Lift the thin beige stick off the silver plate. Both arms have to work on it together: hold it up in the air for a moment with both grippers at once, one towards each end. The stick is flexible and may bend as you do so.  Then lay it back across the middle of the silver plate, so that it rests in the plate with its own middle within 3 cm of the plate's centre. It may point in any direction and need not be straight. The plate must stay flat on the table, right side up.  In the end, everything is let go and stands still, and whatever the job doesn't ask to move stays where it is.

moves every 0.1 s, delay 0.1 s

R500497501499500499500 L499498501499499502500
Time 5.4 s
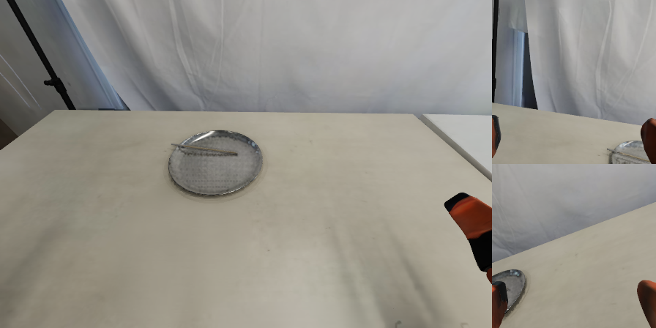C545 R572550283496515599592539497100 L417531285491492599599488508100

R499493502498500497500 L498495502497498503500
R498484506495498494495 L495488507493497507495
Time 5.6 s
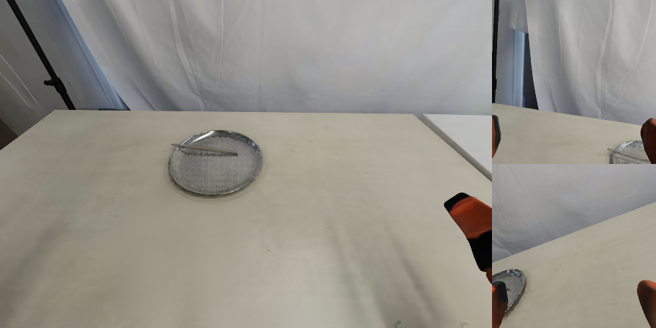C545 R572550283496516599592538497100 L417531285491492599599490508100

R497475509492498490495 L493483511490496510495
R494470515490496487493 L491481517486495513493
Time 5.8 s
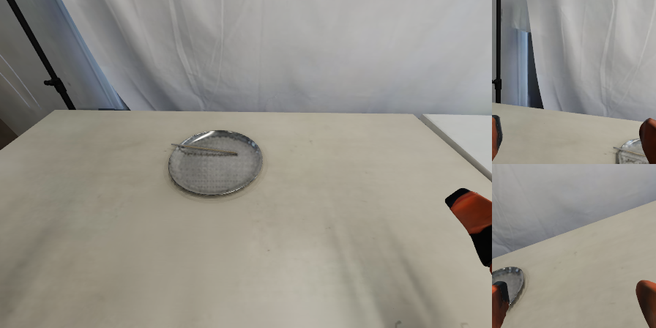C545 R571548284496519598593536497097 L416529286489495599599493511096

R492469519489495485495 L492480521484495517495
R489471524488493484493 L493482525482496518494
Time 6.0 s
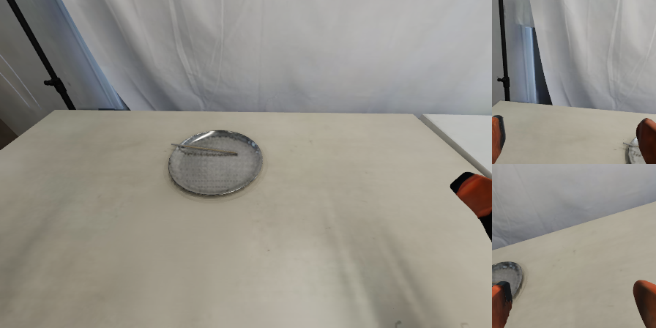C545 R570543286495526597595530497093 L415526288487502599599501513092

R487473528488492484495 L494485528481497518500
R484477531488490485494 L496489531481499518494
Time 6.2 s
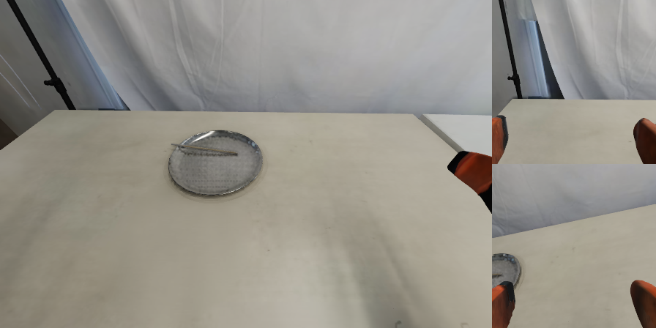C545 R568537290495533594598521498088 L414523293483510598598513515088

R482480533488489486500 L499493533480502516495
R480484535489488487494 L503496534480505515493
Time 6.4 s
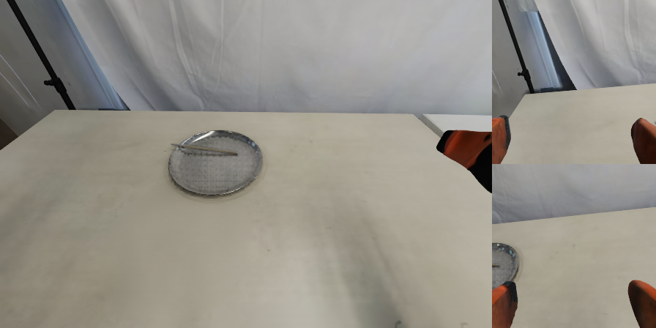C545 R565534295492540591599513502085 L413521297479520596596525515084

R478487536489488488495 L506497536482507514495
R485492525492491491500 L506498526488505509500
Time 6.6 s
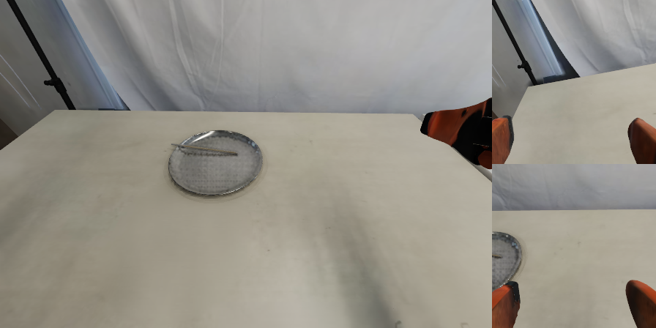C545 R562531301489547588599507508081 L414521303480529593593535509080

R484495525493491492495 L504502525487504509500
R480496529493489491500 L505505528485505509500
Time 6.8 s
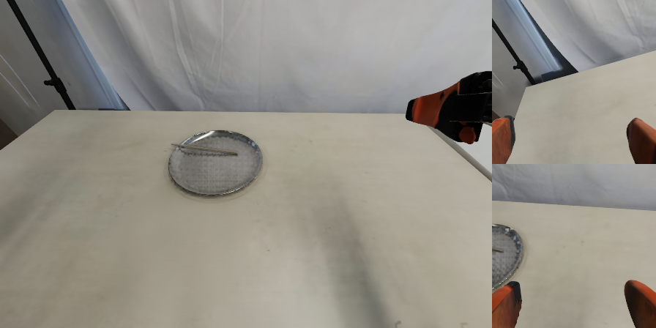C545 R560529306487551585599503513078 L414521308480535592591541504079

R482497525494491493500 L506504524488505508500
R480498527494490493500 L508507526487507508492
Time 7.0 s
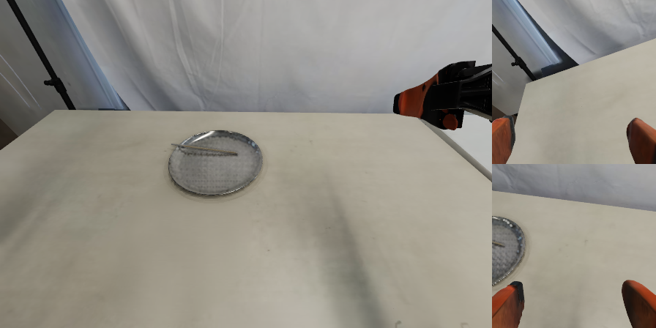C545 R557529311486556582598499518075 L415521312480541589589546499079

R477501529493489493500 L509509529486508508492
R479500526494489494500 L508508526488507507500
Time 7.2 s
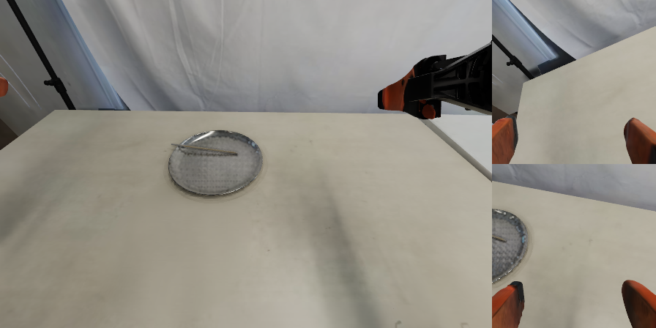C545 R554530315484560579597497523075 L416522316481546587586550492073

R477503527495488494492 L509511526488508506500
R475505529494487494492 L510515528486508506500
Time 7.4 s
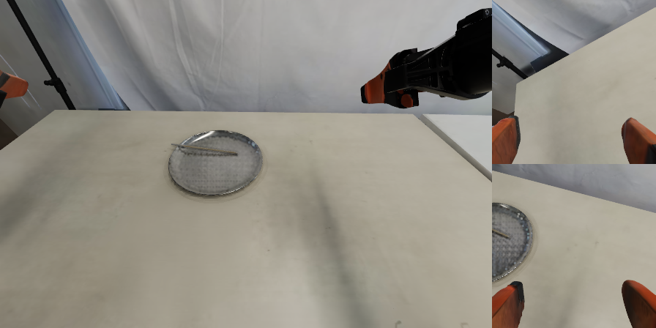C545 R551530320481563575596494529073 L417525321483553583583553484071

R477505526495489494500 L510511525488508506500
R476508526495488495500 L511514526488510506492
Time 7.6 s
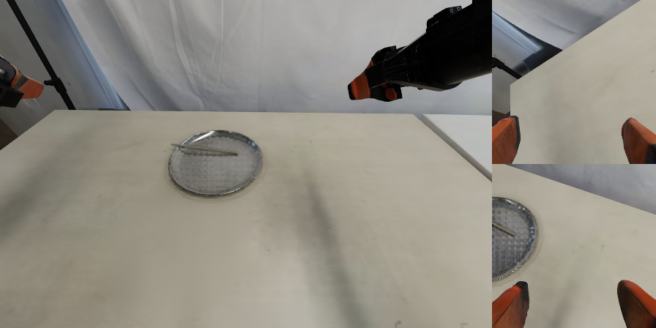C545 R547531325478566572593492535068 L419527325484558580580555476071

R474510527495487495500 L512516527487511505492
R476510525496487495500 L512516525489510505500
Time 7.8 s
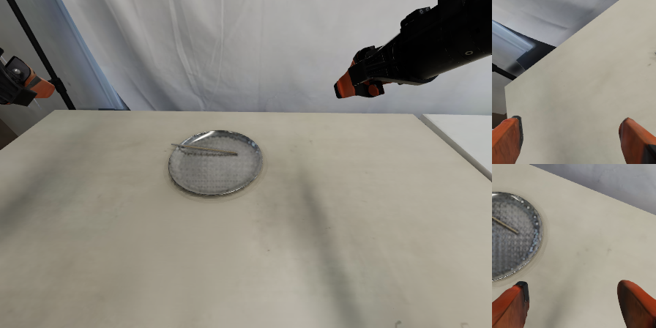C545 R544533329476569568591491541068 L420529329486563577577556468065

R474512524496487496492 L513518525489511504500
R472514525496486496492 L513520527488511504500
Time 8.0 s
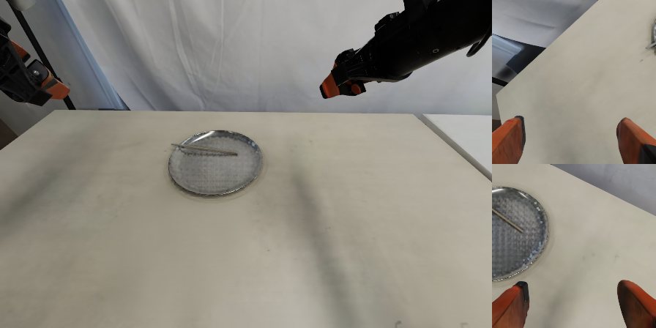C545 R540535334473572564587490547066 L422532333489567573573556460064

R473513523496487497500 L513519525489511504500
R473515523497486497500 L514521524489512503492
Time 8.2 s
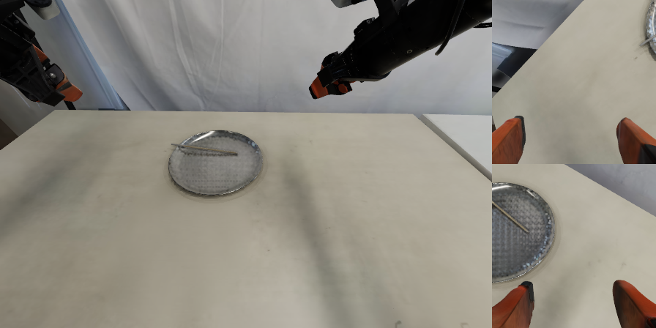C545 R536538338470574561584490554061 L424536337491572569568555452064

R471518523497485497500 L515523524489513503492
R473517521497486497500 L515522522490513502500
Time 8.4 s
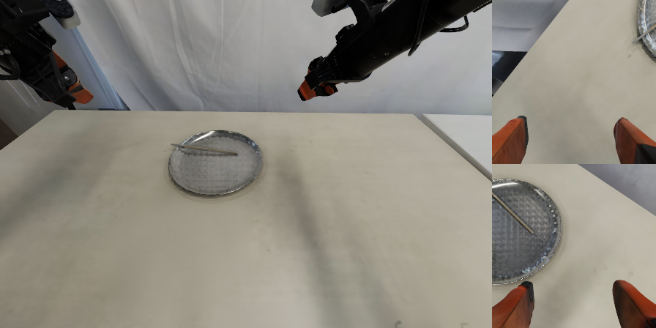C545 R532540342467575557579490560060 L426539341494576565564553444058

R472519520497486498493 L515524522490514502500
R471521520497485499493 L516526523490514502500
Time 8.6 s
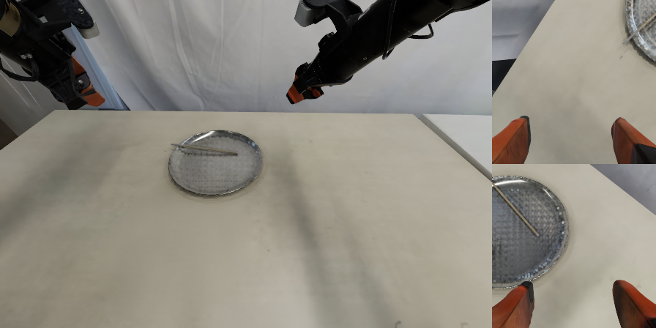C545 R527544346464577552575490566059 L429543345497579561558551436056

R472520518498486499500 L515525521491513501500
R472523516498485499500 L516527520491514500494
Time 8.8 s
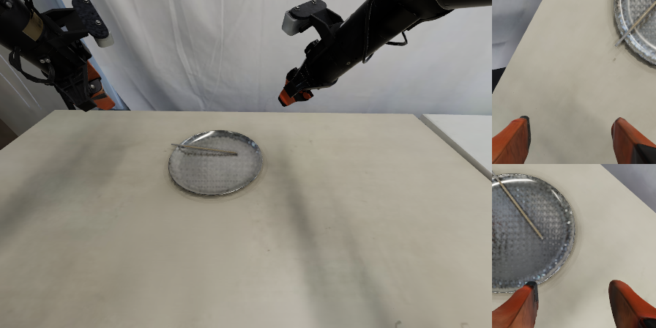C545 R522549351460579547568491573054 L431549349501583555550547427056

R471525516499485499500 L517528520491515500494
R472523514499485500500 L516526518492514500500
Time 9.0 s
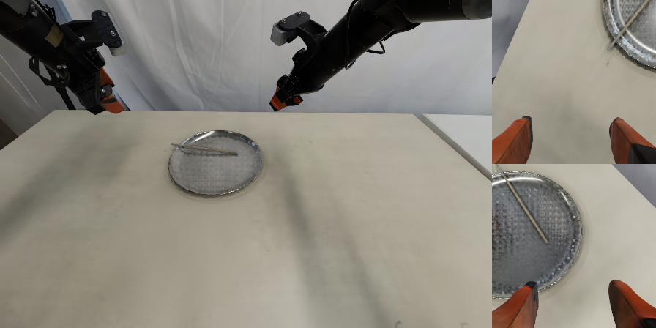C545 R519552353458579544564491577054 L433552351504585552546545423052

R472525513499485501500 L517528517492515499500
R471526512499484501500 L518530517493516499500
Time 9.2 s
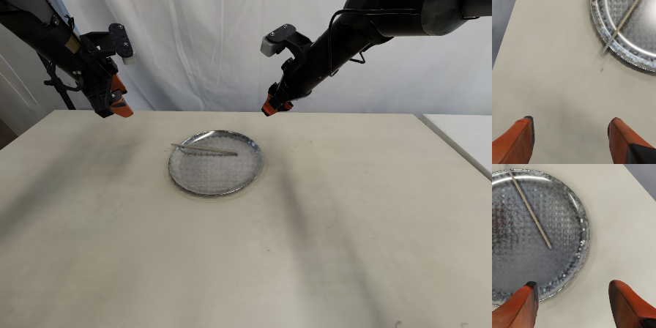C545 R514558357454580539556492583054 L436558355509588547537540416050

R473525510499485501500 L517528516493515498500
R473527508499485501500 L518530515494516498500
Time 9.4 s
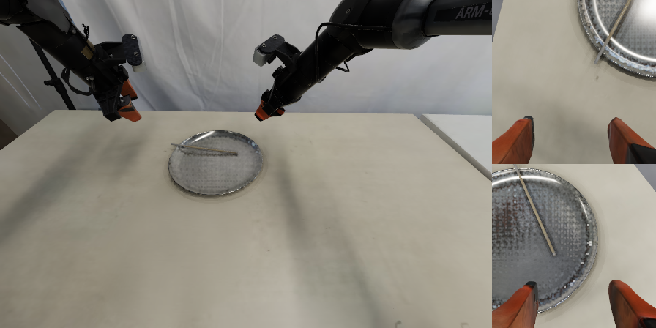C545 R511562358451580536551493586054 L438561357512589543531538413050

R471528507500485502500 L519531514494516497500
R473526506500486502500 L518529512494515497500
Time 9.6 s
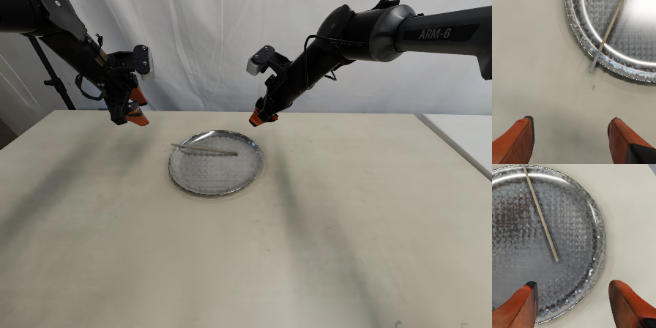C545 R507567360448580531544494589054 L441566359516591539524535409050

R473528504501485503500 L518531511494516497500
R474528503501485503500 L518531510495516496500
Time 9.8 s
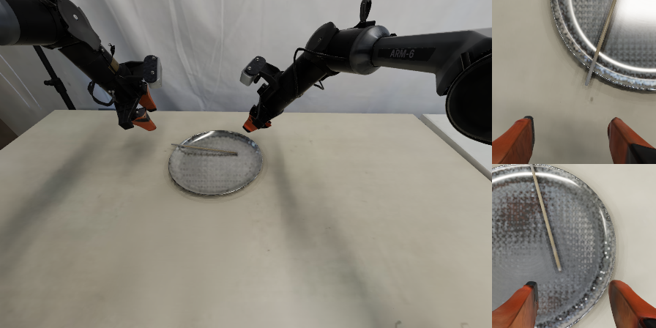C545 R503572362445579527538494592054 L444572362521592534516532406050

R475527502501485503500 L517529509496515496500
R482517500500490502500 L512520505497511497500
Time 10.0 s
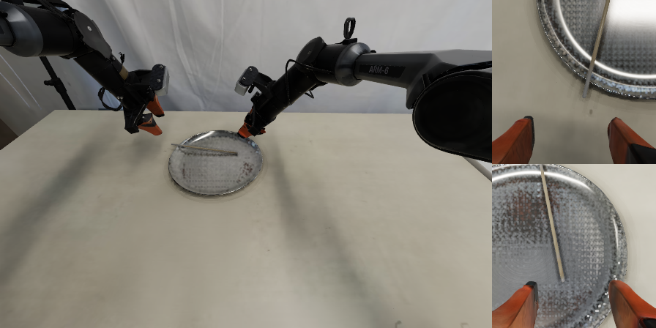C545 R499578363442578524530494595054 L446577363525592530508529405050

R485513498500491503500 L511515503497509497500
R486511497501492503500 L510513503498508496500
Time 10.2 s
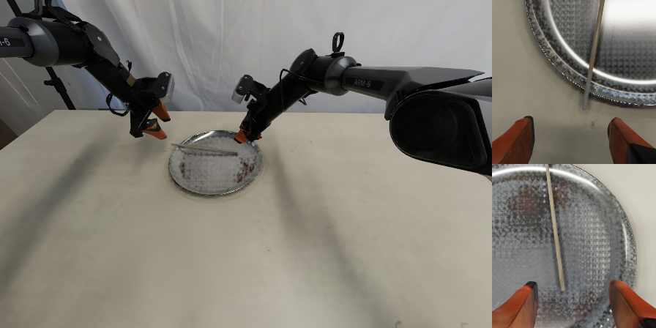C545 R497582363440578521526494596054 L448580364527592528502528404050

R486511498501492503500 L510514503498508496500
R488510498501493502500 L509514502498507497500
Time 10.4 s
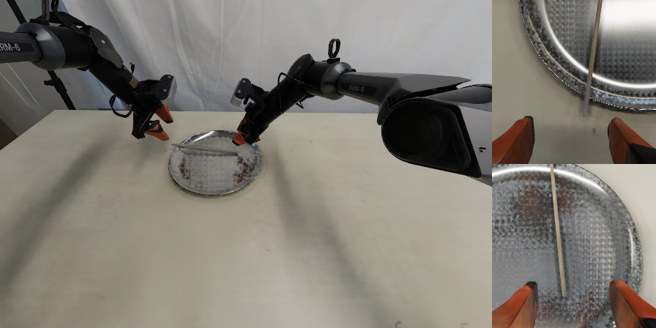C545 R495584363439577519523494597054 L449582365530592526499527404050

R489508497501494502500 L508512501498506497500
R490505497501494502500 L507509501498505497500
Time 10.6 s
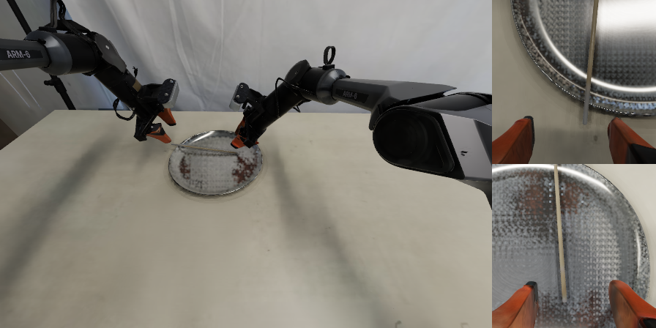C545 R494586363438576517520494598054 L450585365532592524496527404050

R492502497500496502500 L506505500499503497500
R492501498500496502500 L506505500499503498500
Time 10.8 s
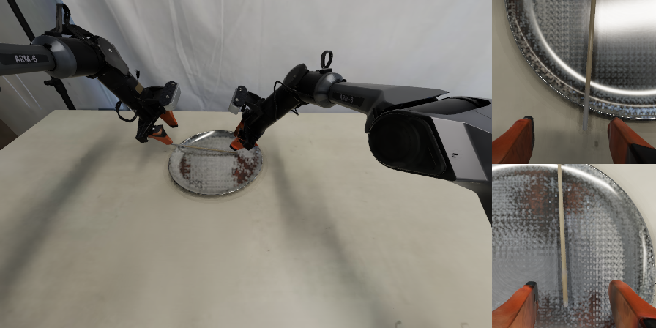C545 R493588363437576516517494598054 L451586365533592522493526404050

R492502497500496502500 L506506500499503498500
R491504497500495502500 L506508501498504498500
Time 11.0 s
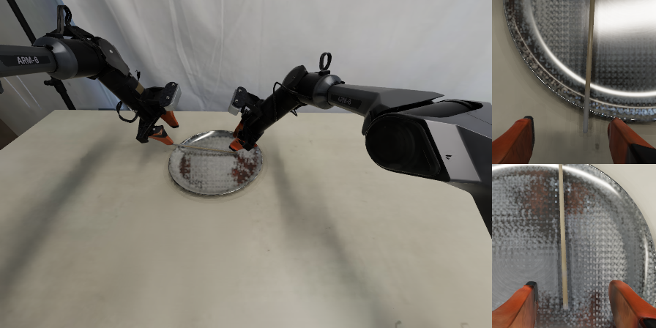C545 R492588363436575516517494598054 L451587366534592522492526404050

R492504496500496501500 L506507500498503497500
R494501496500496501500 L505504499498502497500
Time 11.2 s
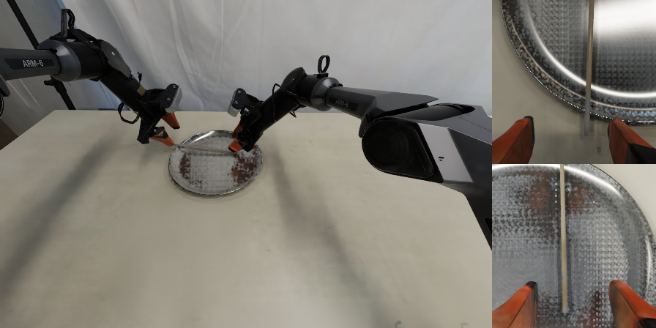C545 R491590363435575515515494599054 L452588366534592521490526404050

R495498497 L504502498
R496497497 L503501499
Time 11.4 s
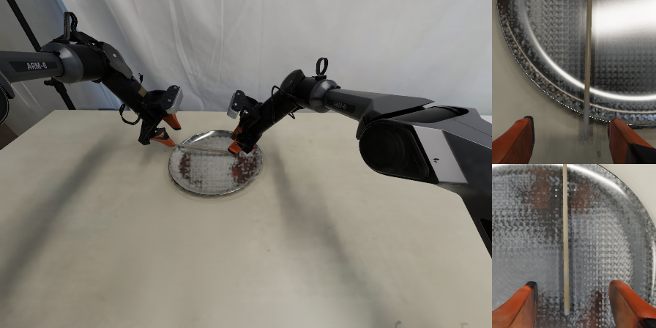C545 R491590363435575514514494599054 L452589366535591521490525404050

R496497497 L503501499
R496497497 L503500499
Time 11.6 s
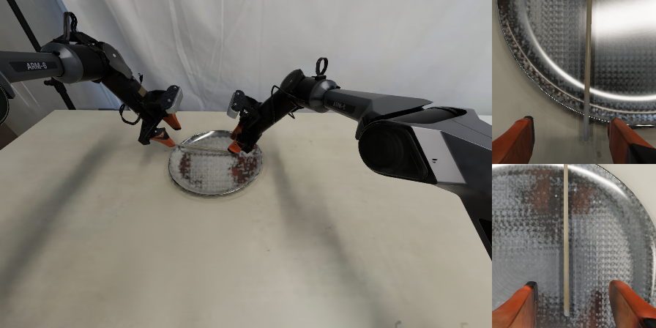C545 R491590363435575514514494599054 L452589366535591520490525404050

R497498498 L503500499
R498498498
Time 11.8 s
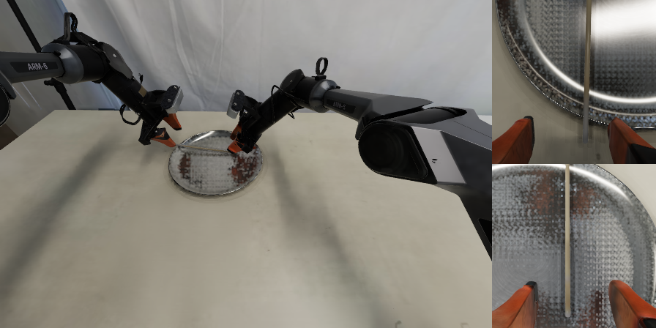C545 R491590363435575513513494599054 L452589366536591520490525404050

R498499499
hold
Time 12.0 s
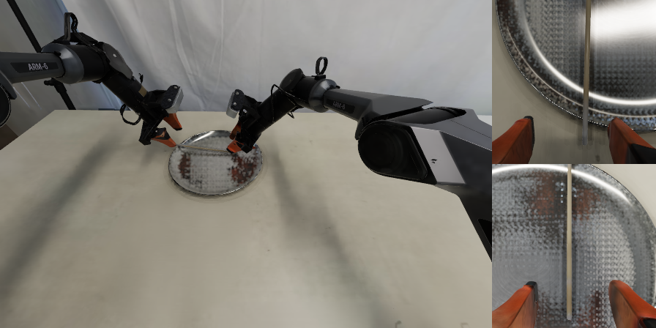C545 R490589363434574513512494599054 L453589366537591520490525404050

hold
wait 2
R498501500500501500488 L502502499500500501489
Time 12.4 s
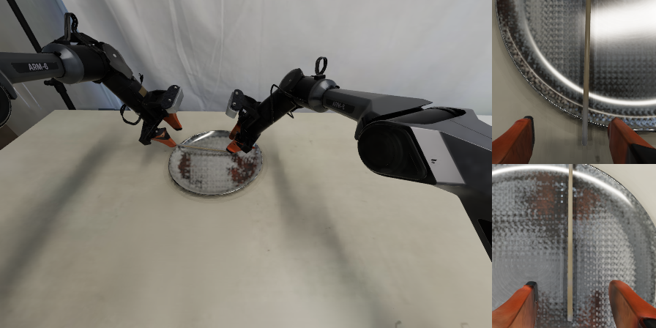C545 R490589362434574513512494599054 L453589366537591520490525404050

R496503500500500500488 L505503499501500501489
R495504500500500500494 L507504499501500501494
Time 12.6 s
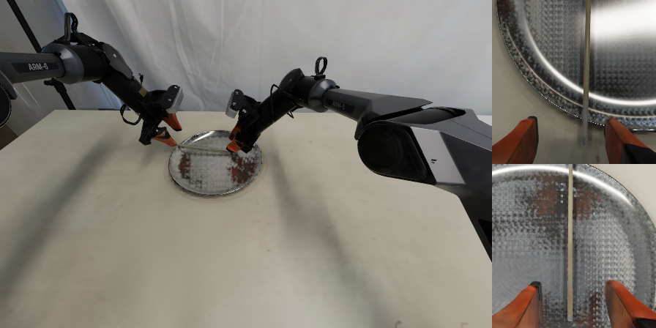C545 R490589362434574513512494599045 L453589366537591519490525404043

R494505501 L508505498
R495504501 L507502500
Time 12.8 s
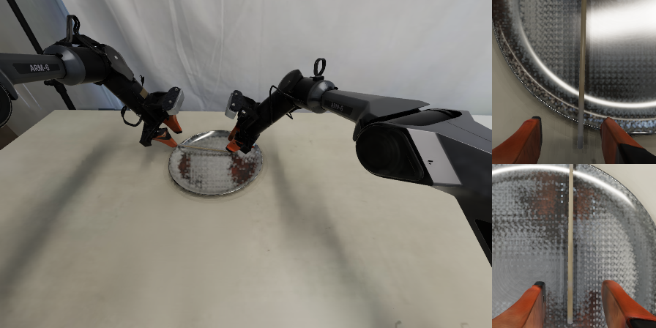C545 R489590362434574513512493599043 L453590365537591518490524403039

R495504501500501500488 L507502500501500500490
R495504500500501500488 L507502501501499500490
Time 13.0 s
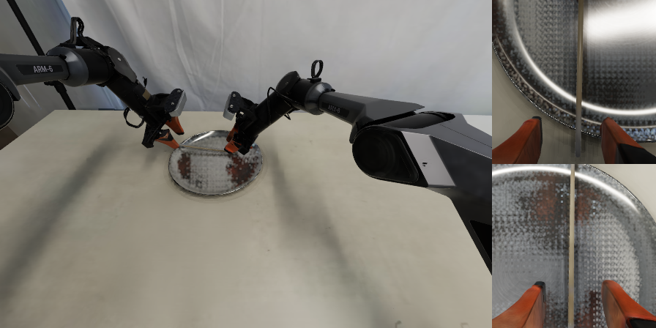C545 R488591362434574512511493599039 L455590364537591518489524403037

R495505501500501500494 L508503501501499501495
R495505502 L510504500
